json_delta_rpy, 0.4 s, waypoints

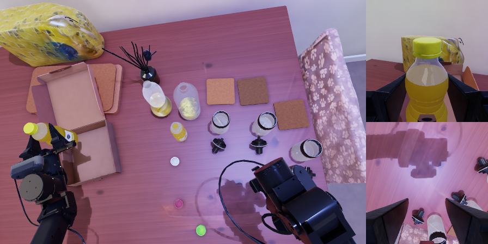R 261 -141 209, 2 7 -100, 87 49 5, 56. L 443 486 235, 93 37 1, 37 -93 1, 53. Camera 298 -5 851, 25 12 -96, 1 -99 -12

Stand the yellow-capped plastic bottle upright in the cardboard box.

{"right": {"position": {"x": 3.8, "y": -6.2, "z": 5.9}, "rotation": {"roll": -1.1, "pitch": -0.4, "yaw": 0.1}}, "left": {"position": {"x": 5.9, "y": 13.4, "z": -45.3}, "rotation": {"roll": 0.1, "pitch": -0.4, "yaw": 0.8}, "grip": 0.14}}
